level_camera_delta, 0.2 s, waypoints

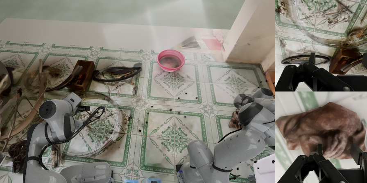R 774 1173 541, 3 100 -2, -47 -1 -88, 58. L -367 849 449, -2 88 47, -100 1 -7, 88. Camera 1241, -2 83 56, 100 2 0

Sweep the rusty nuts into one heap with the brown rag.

R501502505500500501499
